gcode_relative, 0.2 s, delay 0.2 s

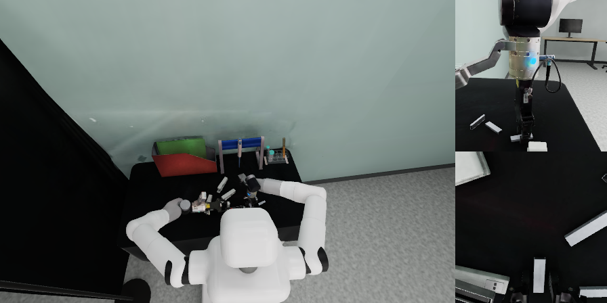R 410 -105 17, 0 -1 -100, 32 -95 1, 23. L 377 41 89, 6 -98 -18, -100 -7 1, 32. Camera -119 52 1247, 62 -3 -79, -7 -100 -2

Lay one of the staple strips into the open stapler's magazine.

T1 G91 G1 X-0.8 Y-0.5 Z-2.5 A0.0 B0.0 C0.0 S24.2
T2 G91 G1 X0.0 Y0.0 Z0.0 A0.0 B0.0 C0.0 S31.8
